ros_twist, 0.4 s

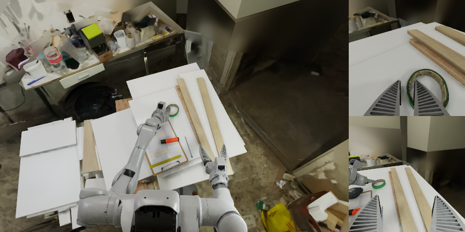R 357 -250 199, 94 3 -34, 2 -100 -2, 119. L 705 9 26, 76 -20 -62, -26 -97 0, 30. Camera -87 -45 1257, 51 0 -86, 2 -100 1

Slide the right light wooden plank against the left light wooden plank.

right_twist: {linear: {x: 0.146, y: -0.043, z: -0.075}, angular: {x: -0.03, y: 0.22, z: 0.10}}
right_gripper: {position: 0.101}
left_twist: {linear: {x: -0.044, y: 0.032, z: 0.141}, angular: {x: -0.04, y: -0.14, z: 0.00}}
left_gripper: {position: 0.038}
